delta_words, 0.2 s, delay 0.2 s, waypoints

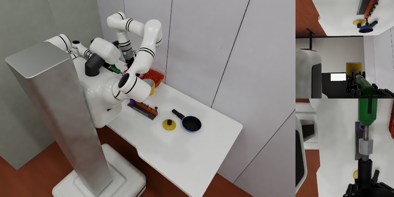R -67 703 832, 23 96 -17, 60 0 80, 26. L -211 708 939, 80 11 -59, 59 -2 81, 28. Camera 1027, 0 72 70, 100 0 0

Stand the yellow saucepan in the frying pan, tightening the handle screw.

R left 1 away 1 tipaway 0 close 26 L left 20 up 1 away 16 tipnear 1 close 27
